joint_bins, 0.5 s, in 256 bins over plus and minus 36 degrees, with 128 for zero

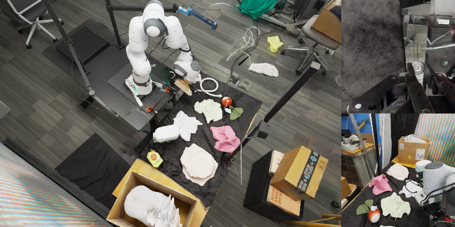R joints 67 8 -26 -161 28 156 -80, 240 203 55, -22 -1 -98, -98 -5 22, 21. Camera 800 -582 1508, -30 34 -89, 75 67 0

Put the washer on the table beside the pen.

127 126 125 127 124 126 131 30
